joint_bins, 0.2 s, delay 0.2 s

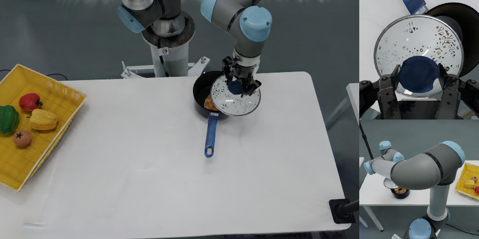R joints 163 -94 -112 -65 90 93, 268 421 152, -1 0 -100, -35 -94 1, 62. Camera 827 523 1000, -39 -22 -89, -48 88 -1

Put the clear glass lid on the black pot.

128 128 128 128 128 128 126
